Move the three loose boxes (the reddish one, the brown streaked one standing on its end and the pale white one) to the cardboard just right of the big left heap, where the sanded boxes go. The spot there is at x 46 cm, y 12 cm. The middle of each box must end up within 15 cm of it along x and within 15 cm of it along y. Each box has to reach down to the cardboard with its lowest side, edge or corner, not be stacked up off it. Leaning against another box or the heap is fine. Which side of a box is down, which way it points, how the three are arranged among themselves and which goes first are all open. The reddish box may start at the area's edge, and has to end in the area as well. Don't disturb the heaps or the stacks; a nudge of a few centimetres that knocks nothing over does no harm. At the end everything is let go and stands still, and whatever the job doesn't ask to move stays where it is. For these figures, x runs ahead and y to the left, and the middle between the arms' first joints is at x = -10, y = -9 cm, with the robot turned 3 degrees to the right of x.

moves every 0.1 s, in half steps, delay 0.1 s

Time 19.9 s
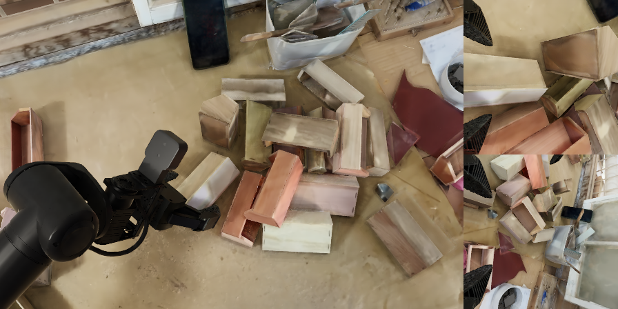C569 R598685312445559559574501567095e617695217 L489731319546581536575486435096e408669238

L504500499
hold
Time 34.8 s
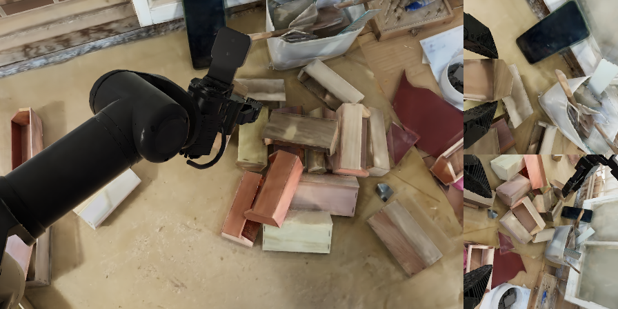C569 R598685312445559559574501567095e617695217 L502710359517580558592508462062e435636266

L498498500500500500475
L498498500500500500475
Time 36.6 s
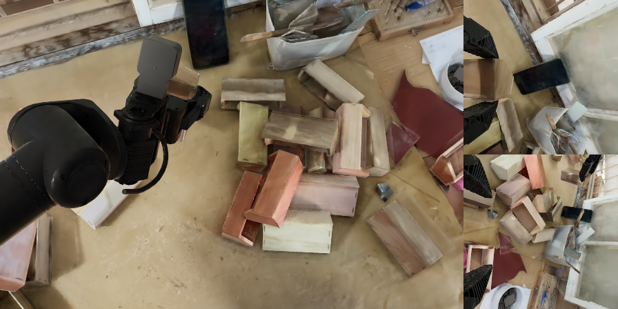C569 R598685312445559559574501567095e617695217 L479694356517566574595508471059e411636250

L432502484518490492490
L431504486518490492490
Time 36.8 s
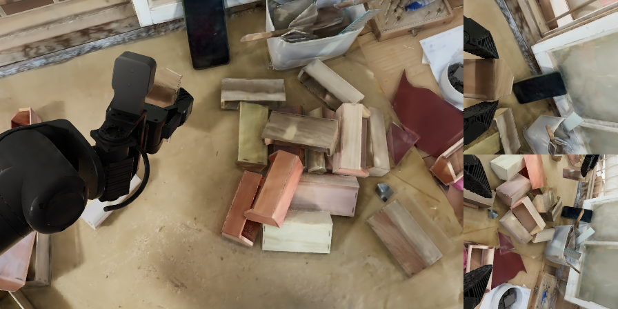C569 R598685312445559559574501567095e617695217 L472693355516559579597508475059e405639244

L432508484518492492490
L432510484518492492490
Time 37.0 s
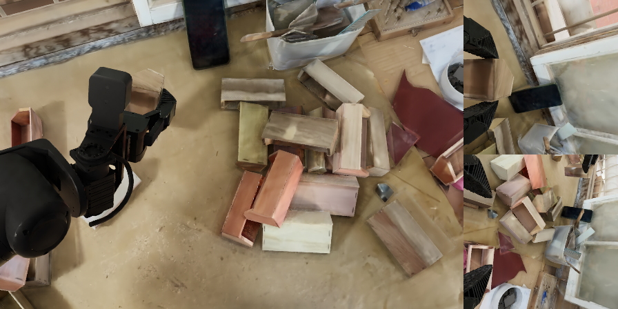C569 R598685312445559559574501567095e617695217 L466693354515554583597507478059e401641239

L430512483516490492490
L430510483516490492490
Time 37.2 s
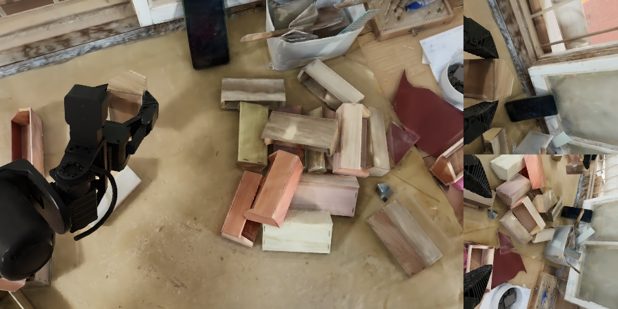C569 R598685312445559559574501567095e617695217 L457693353513546588598505482059e396645230

L430510483518490492490
L432516484518490492490
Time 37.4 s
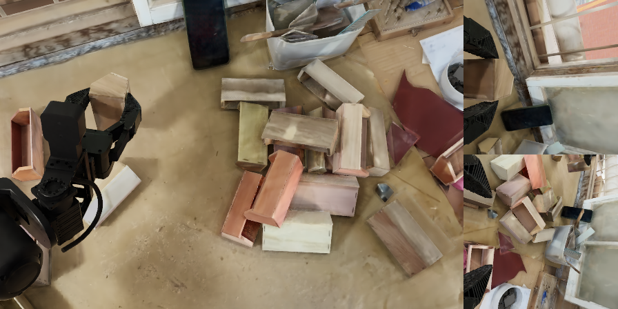C569 R598685312445559559574501567095e617695217 L450692352512539592599504486059e394647224

L432524484516492492490
L460522488507494496490
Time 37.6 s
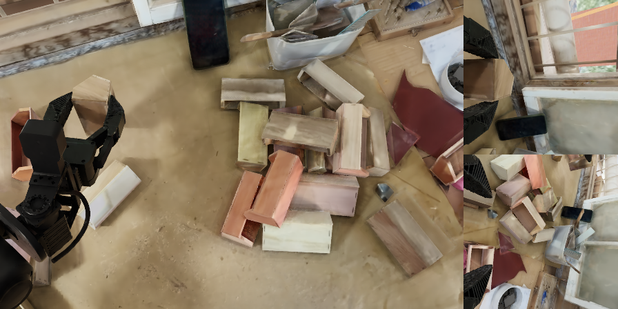C569 R598685312445559559574501567095e617695217 L445692351510533594599502489059e392649220

L465530490505494497490
L468526494509496496490
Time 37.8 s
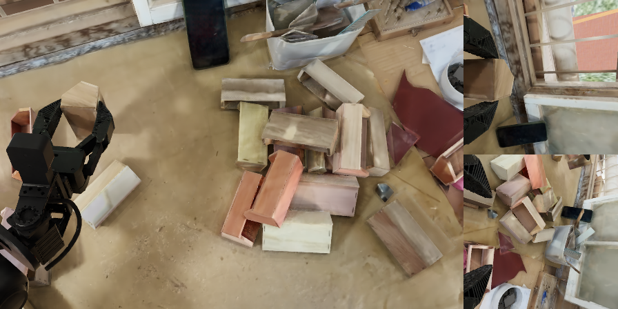C569 R598685312445559559574501567095e617695217 L440694350508528596600501491059e391651216

L459540490507494496490
L477526492
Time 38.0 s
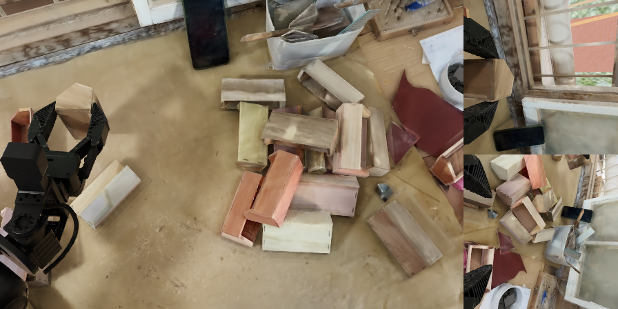C569 R598685312445559559574501567095e617695217 L436697349507524597600499493059e391653215

L489526495
L492522498502500499490
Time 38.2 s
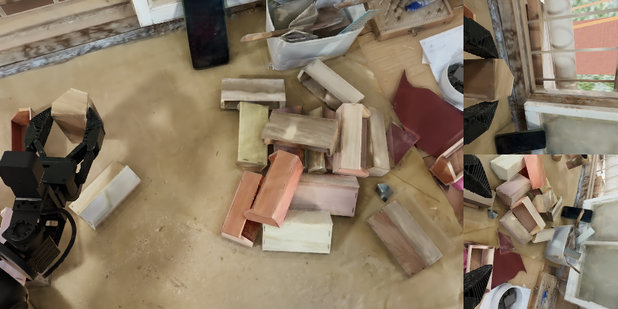C569 R598685312445559559574501567095e617695217 L434699349507523597600499494059e391655214

L492526498
L495526497
